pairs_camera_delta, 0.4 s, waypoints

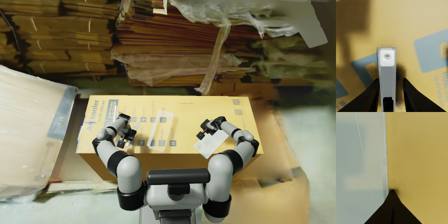R 271 136 1370, -1 43 90, -69 -66 30, 0. L -261 181 1324, -4 57 82, -94 -29 16, 30. Camera 1221, 2 -55 -83

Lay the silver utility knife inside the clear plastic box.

L: position x=+3 y=-1 z=+4 rotation rx=+0.7 ry=+0.6 rz=-0.4 grip=-2
